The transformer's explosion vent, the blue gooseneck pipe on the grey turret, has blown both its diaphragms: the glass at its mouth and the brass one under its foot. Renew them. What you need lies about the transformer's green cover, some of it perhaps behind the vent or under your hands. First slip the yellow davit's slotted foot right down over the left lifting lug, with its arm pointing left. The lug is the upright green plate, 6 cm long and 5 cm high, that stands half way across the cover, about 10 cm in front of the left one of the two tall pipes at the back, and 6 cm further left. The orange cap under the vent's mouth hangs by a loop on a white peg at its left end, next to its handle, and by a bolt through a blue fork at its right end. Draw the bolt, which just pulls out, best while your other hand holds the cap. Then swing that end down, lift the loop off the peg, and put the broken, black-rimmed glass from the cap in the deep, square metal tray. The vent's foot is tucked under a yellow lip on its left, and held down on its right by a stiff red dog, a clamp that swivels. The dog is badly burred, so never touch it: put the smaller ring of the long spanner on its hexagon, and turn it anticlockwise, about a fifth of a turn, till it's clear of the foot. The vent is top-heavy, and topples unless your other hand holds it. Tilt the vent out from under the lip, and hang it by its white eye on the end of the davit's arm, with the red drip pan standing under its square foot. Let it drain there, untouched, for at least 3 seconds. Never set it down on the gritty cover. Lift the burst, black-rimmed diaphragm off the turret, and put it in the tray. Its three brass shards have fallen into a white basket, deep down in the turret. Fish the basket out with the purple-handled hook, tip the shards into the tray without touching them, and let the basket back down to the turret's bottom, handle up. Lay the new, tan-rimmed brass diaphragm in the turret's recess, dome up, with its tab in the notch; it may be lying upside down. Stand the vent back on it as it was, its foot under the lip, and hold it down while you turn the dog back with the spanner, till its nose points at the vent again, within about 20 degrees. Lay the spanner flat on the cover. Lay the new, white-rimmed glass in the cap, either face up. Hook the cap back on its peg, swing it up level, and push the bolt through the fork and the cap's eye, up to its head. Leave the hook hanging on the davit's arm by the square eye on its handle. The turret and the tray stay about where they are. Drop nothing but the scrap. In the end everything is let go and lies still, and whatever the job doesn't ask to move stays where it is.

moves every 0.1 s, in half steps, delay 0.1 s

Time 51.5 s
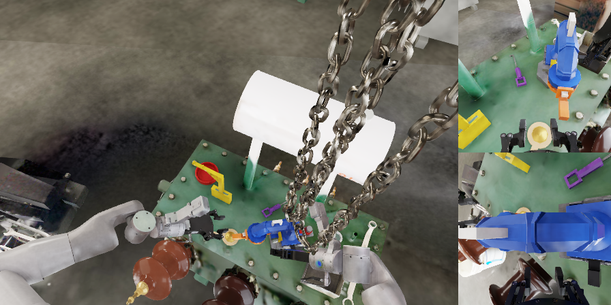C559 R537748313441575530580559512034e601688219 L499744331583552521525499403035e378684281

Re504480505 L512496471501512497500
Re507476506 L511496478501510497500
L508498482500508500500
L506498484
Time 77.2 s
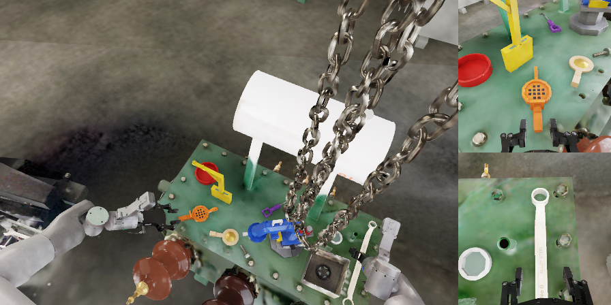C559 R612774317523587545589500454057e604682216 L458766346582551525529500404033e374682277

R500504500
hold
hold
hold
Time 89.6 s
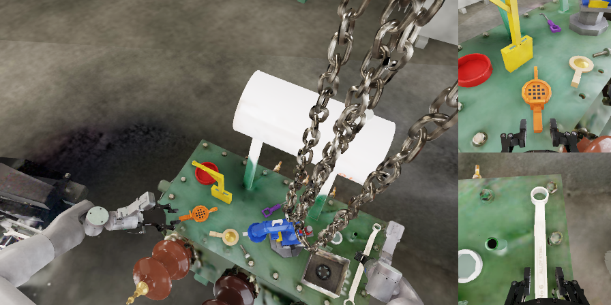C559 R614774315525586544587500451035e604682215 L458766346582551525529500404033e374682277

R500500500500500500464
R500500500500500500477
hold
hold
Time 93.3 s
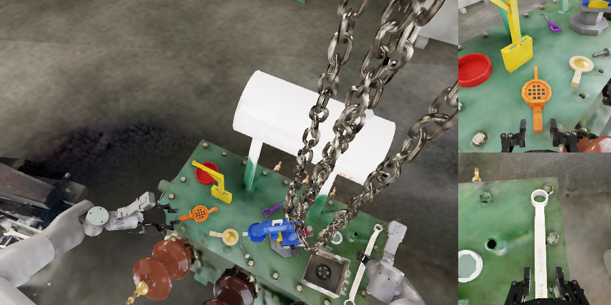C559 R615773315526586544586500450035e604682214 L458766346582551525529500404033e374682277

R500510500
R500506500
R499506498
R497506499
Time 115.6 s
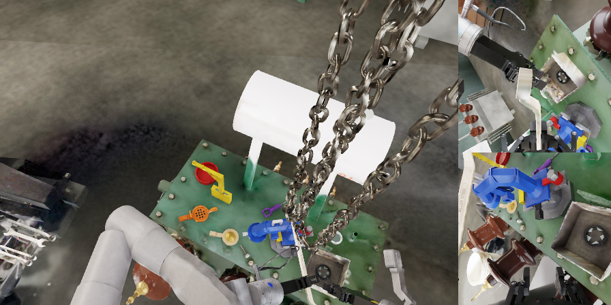C559 R570740286439563549575566508037e610659186 L551717286569568524433573485006e440687309

R486550439515516511500 L465458536483488507494e467450514
R486552439517516510500 L463464537479486507494e462444513
R487552438515514509500 L466462544483484505494
R485552437515514509500 L465470541483484505494
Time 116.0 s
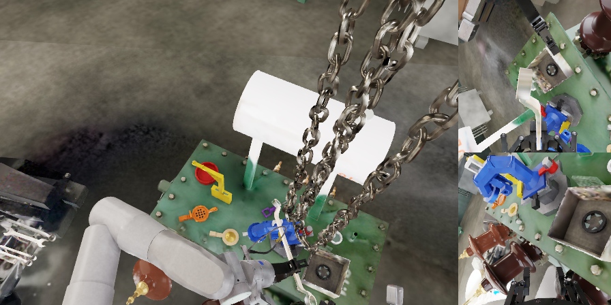C559 R568749276442551564572569510037e608663175 L543710291563575519431565469006e434680311

R485554437517516510500 L462478533481484506494
R484556435513514510500e496526491 L464480532482486503494e460466502
R489540459526488474500e497520493 L457488531477482503494e447468498
R493522477545468436500 L444494538476476504494
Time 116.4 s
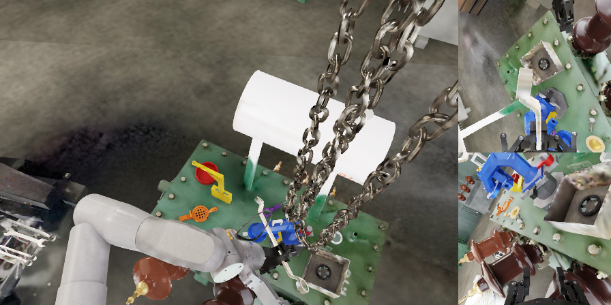C559 R566757266446539575572567517037e608666172 L536706296558580513432557453006e426676311

R500508494553462424500 L441508529471474499494
R499502498554462426500 L442518522471474497494
R502502499551464429500 L439532519472474501494e426506479
R500502500550464432500 L437536522473476503494e425498475
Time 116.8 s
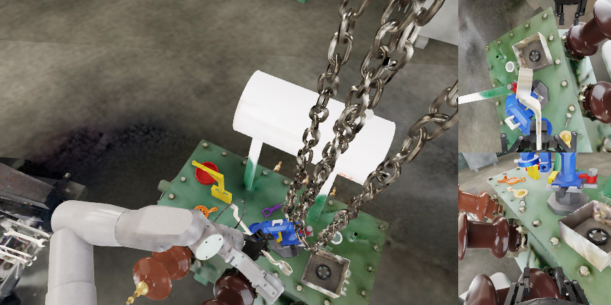C559 R565759264446539575583507556037e607668171 L524707301557582507442545432006e414678308

R503500501532478457500 L454526519484484502494
R503500501528482463500 L460528523488490507494
R502500499536474451500 L454534530485494515494
R503500501535476453500 L450536536483492518494e475468493
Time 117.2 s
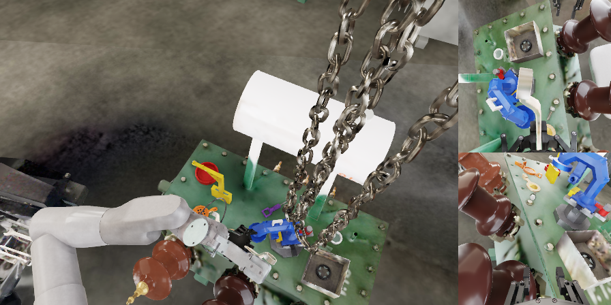C559 R565759264446539574563460567037e608668172 L514713305552585502448534422006e405677305

R503500503539474447500 L455534543488498522494e492454501
R503500501546470438500 L455534553493504529494
R503498501534478456500 L469524541494502522494
R501498502536476451500 L488508518498500510494
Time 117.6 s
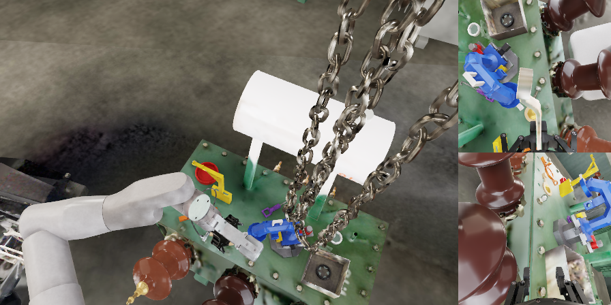C559 R565759264446539575525423559037e607668171 L505720313538592495443518420006e404670305

R501500502550466432500 L497502503e498470501
R475490519532480457500 Le495466498
R454482534510500483500 L496500506
R435474542505502491500e500512504 L498500505
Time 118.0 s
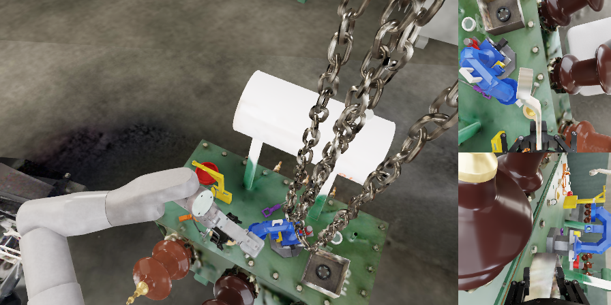C559 R563759266449541576486409539037e607668171 L505721314535593494442517420006e405666305

R454482525
R454488519502502499500 Le494476496
R449490528501504493500 Le494472496
R433478541504502494500 L495500504
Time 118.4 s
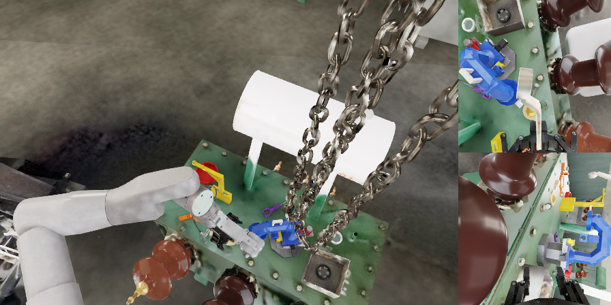C559 R554756273453542578482409538037e608669173 L505721314535593494442516420006e405664305

R454484525 L497500503
R454484525503502497500
R452484535503504492500 Le497482497
R429476538504502494500 Le496478495
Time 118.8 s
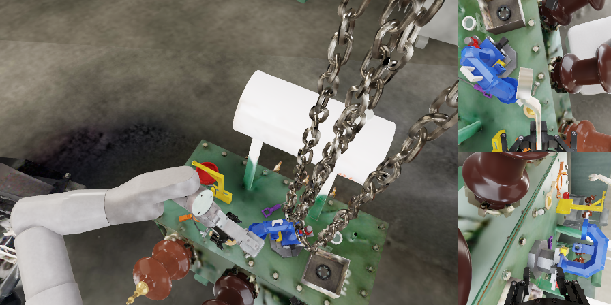C559 R545753279457543580478410537037e609672178 L505721314535593494442516420006e405662305

R453484524 L497500503
R451484523503500497500
R449486534503504492500
R430476540506502493500
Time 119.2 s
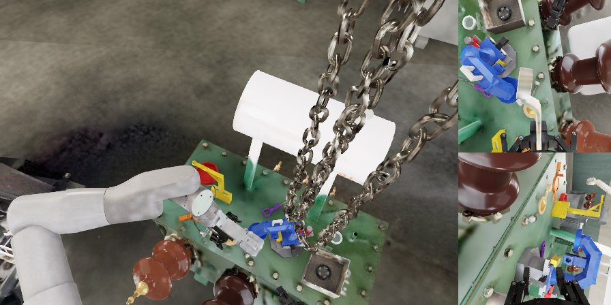C559 R537750285462544582474410536037e609676186 L505721314535594494442517420006e404659305

R449484523 Le498482496
R449484523503500497500 Le498480496
R448484532505504491500 L498498505
R429474538508500492500e478544572
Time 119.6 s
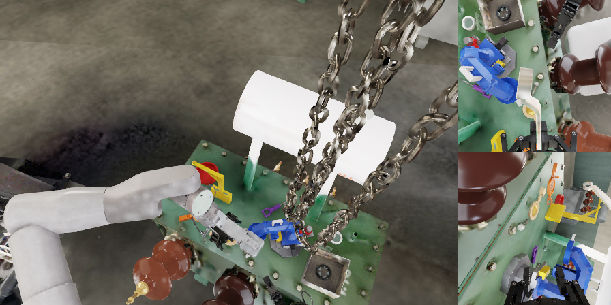C559 R527747292467543584470411534037e608682197 L505721314535593494442516420006e404657304

R449484523e483530544
R452486524505502496500
R449486534505506491500
R429478538508502492500 Le498486496
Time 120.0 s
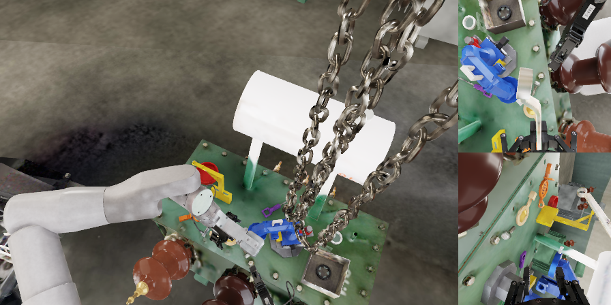C559 R518744298471542586465412532037e604688209 L505721315535593494443517420006e404656304

R452482526507500495500 Le498484496
R455484527506500493500
R453482539506504489500
R437474546511502489500e442518578
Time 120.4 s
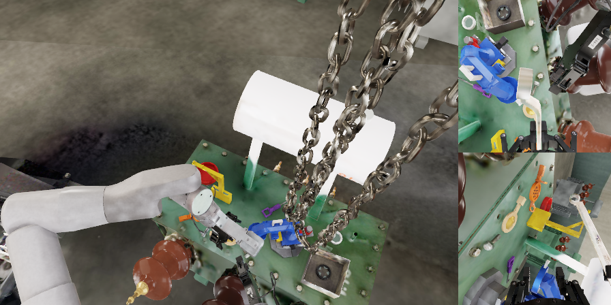C559 R509741305476541588461413530037e597691223 L504721314535594494442516420006e405655304

R455482527508500494500e462522539
R460484529505502496500
R459482541506506489500
R449470549511504489500 Le498486496
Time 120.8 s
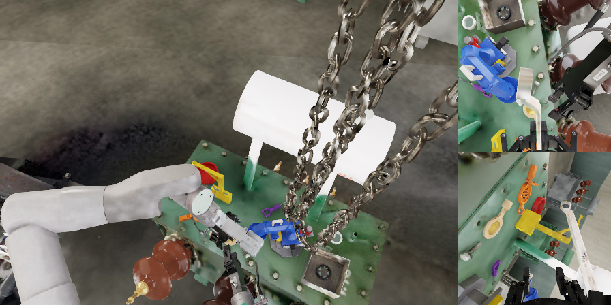C559 R501738312481538591456414527037e588694234 L504721314535593494443516420006e405654304

R459480532508500492500e461516527 Le498486496
R470484527506500493500e472526510
R477494523501504497500
R475488523503502497500
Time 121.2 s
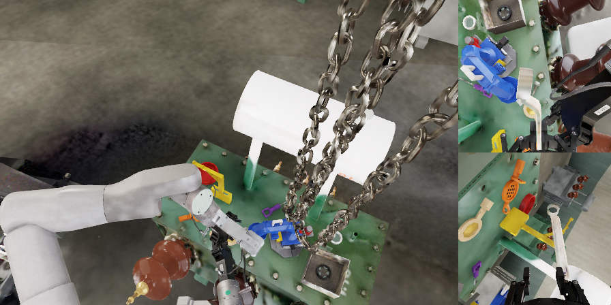C559 R494734319485535593451416523037e579695242 L505721315535593494443516420006e405653304

R477482523506502498500
R483486518505502496500e480526498
R486490514e486538486
R490504508
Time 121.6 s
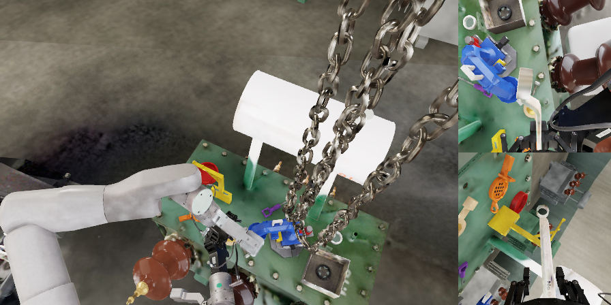C559 R491731324487532594448417521037e575696245 L504721315535593494443516420006e405653304

R492502506500502500500
R490498506 Le498488496
R490496508501500497500e486530486 Le498486496
R492496508e488536481
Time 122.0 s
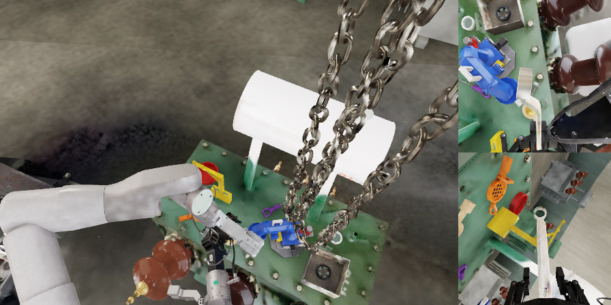C559 R489730325488531594447418520037e573699245 L504721314535593493442516420006e405652303

R496506502
R497506499
hold
hold
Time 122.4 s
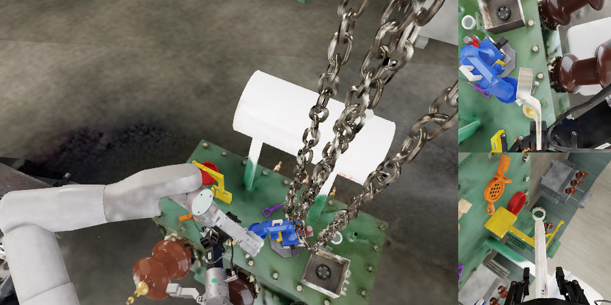C559 R488730326488531594447418521037e571703243 L504721314535594494442516420006e405651303

hold
R495506509
R492508516501502502500
R492508516500502504500
R490506513e486528486
R493506514e487528484
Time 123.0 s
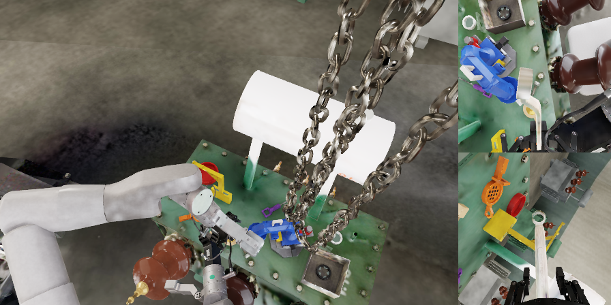C559 R487732329489531594448417521037e569705243 L504721314535593494443516420006e405651303

R493512509497502503500
R494508511
R493504509
R498502505
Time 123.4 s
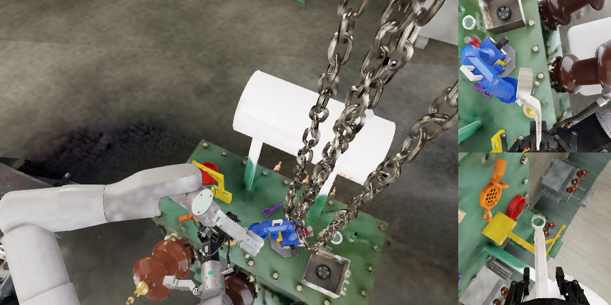C559 R486733331489532594449417522037e567708241 L504721314535593494443516420006e405651303

hold
hold
hold
R498500501499500503463
R498500501499500503463
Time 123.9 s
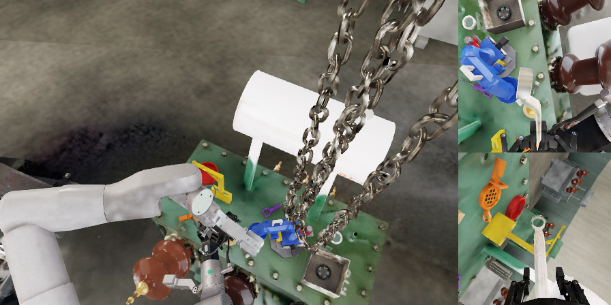C559 R486733332489532594450417522030e567708241 L504721314535593494443516420006e405651303

R500500500500500500476
R497496499502500499484
R497496499502500499484
R497496499500500500484
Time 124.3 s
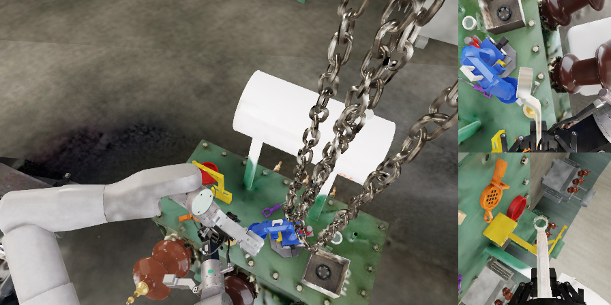C559 R486734332489532594450417523016e566708241 L505721314535593494442516420006e405651303

R497496499
R497496499
R497496499
R497496499
R497496499
R498496501
R498496501
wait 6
L500500500500500500540
L500500500500500500540
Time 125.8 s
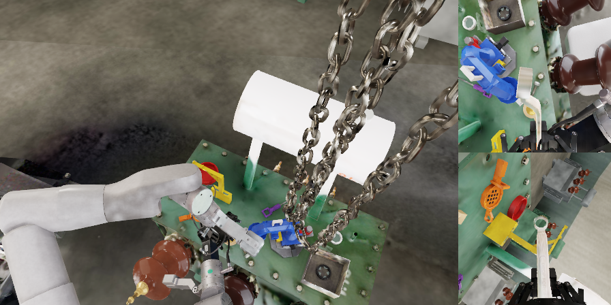C559 R486733331489533594450417523016e566708241 L505721315535593494443517420010e405651303

L500500496497500499538
R505504502 L500500496497500499518
R505504502 L499500498500500500506
R503504501
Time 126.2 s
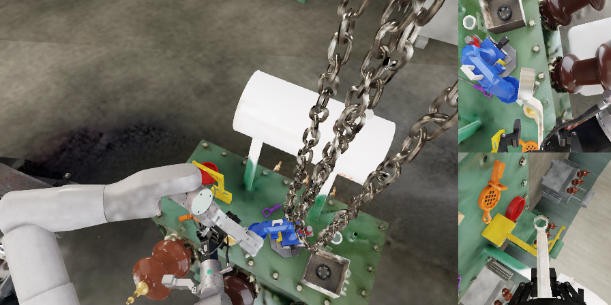C559 R485733331489532594450416523016e566708241 L504721315535593494443516420050e404651303

R503504501
R503504501
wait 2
L489472505498500496500
L476446510496502495500
L474430515497500493500
L486456512
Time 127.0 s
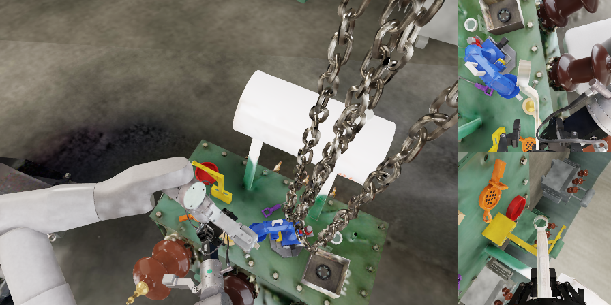C559 R486733332489532594450417523016e567709241 L501715315537593492442516420051e401650301

R525508481498504512490e519522466 L484470520495498489500
R547514463496508521490e534534441 L475472530488500481500
R557524455492512523490 L471470540486496478500
R554524454490512524490 L483488533491486484500e471508482
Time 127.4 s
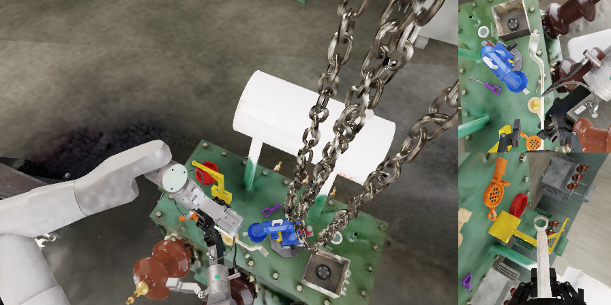C559 R491734327490532594459413525016e571712234 L497707320546588488444518419051e395652298

R554520454492510523490 L495504526495478487500e479504485
R555520456493510520490 L498508522496480491500
R557522455492510523490e526528411 L506514515495478493500
R559522454491512525490e522528402 L518520508495476493500
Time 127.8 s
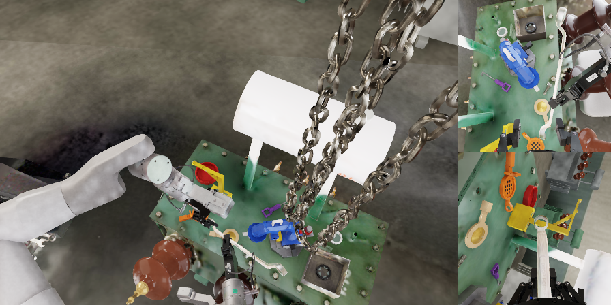C559 R502737319491535593475408532016e578716221 L497707326555583492458519411051e390654295

R556526453490512524490 L520522501497480493500
R552526453491510521490 L524516501494480490500
R555522451492510523490 L528512499492480486500
R554522452492510523490 L528512499492482486500
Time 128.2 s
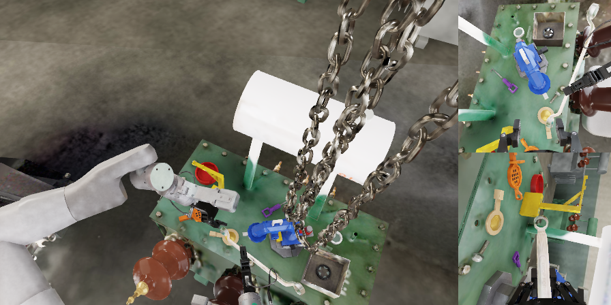C559 R513741311492538592494407538016e582719204 L502710327562578499475519405051e389656295

R554522452491510521490 L529512497490484487500
R554522452492510523490 L532510498489484485500
R553520454492510523490e512484415 L529508497491486484500
R554522452491510521490 L531506496491488482500
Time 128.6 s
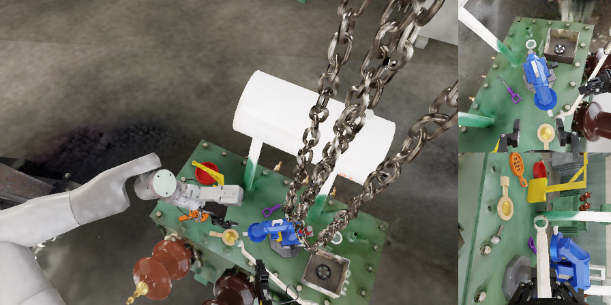C559 R524744302492541591513410541016e586717188 L508712328570571503489515402051e389659295

R555522449492510523490 L533504497488486481500
R551522451491510521490 L531506496489486483500
R554522452490512524490 L534508494490486480500e502528504
R554518454491512525490 L541508494488486477500e505532507
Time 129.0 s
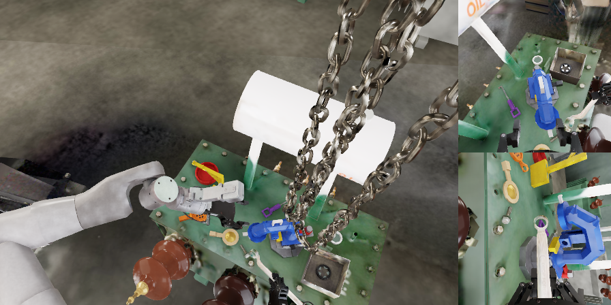C559 R534748294492544590531416544016e589711173 L515712328579561507501509400051e389663296

R546516464492510518490 L531510491489490483500
R545514466491512521490 L537526489487486484500
R549512467491516530490 L550536490485480480500
R548508476492516527490 L526564479489492500500
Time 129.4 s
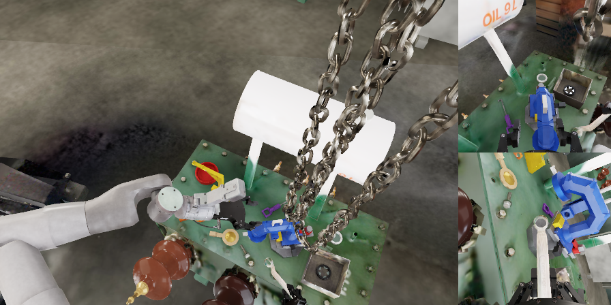C559 R545750287492547588550426544016e591704163 L523714328586549513514501401051e391667297

R536506483492514523490 L499578477498506520500
R528500489494512518490 L490566487503506523500
R527496497492516523490 L495534493500504511500
R528492506490520528490 L499508498
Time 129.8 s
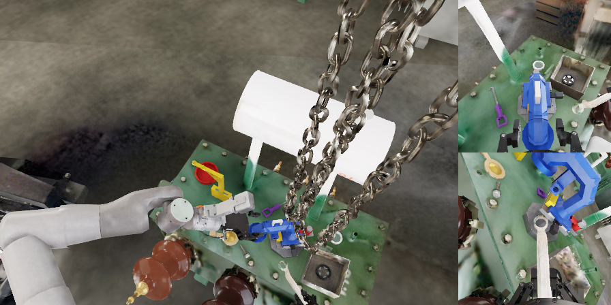C559 R553751284494551586567438542016e592699159 L524726324581557511513500401051e395670300

R527486517492522527490
R521484524493522529490 Le499510498
R515478535493522529490e484540524 Le499510498
R516472543492524527490e481550538
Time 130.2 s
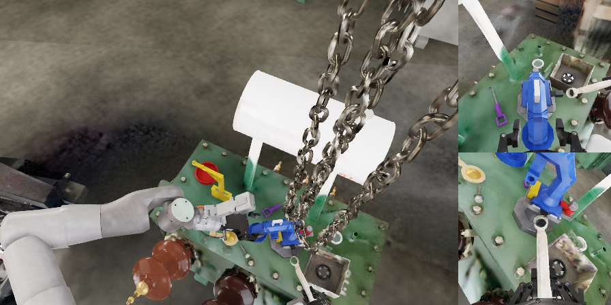C559 R558750287497557582584457533016e589703160 L524727324581557511513500401051e395670300

R513464553494524526490
R509462559495524526490
R506462560494526526490
R505462559495524526490
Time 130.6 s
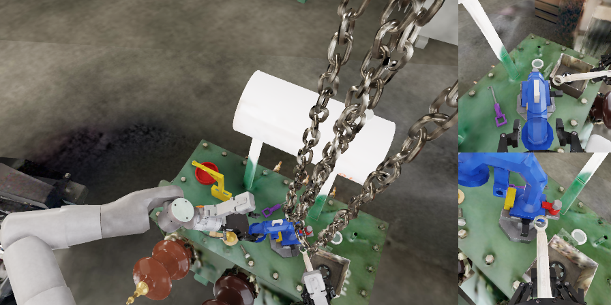C559 R562746295500564577595476519016e583715169 L524727324581557510513500401051e395671300

R501468543501514517490
R499476535500512515490e485522547
R500482530495512515490e484520550
R502478532496510512490
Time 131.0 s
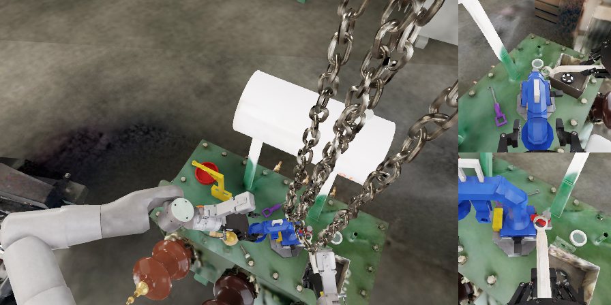C559 R563743302501567574599490508016e577723180 L524727324581557510513500401051e395671300

R499478529501510513490
R501486519500506506490
R498498512500502504490e518490512
R498504510499502503490e518488508
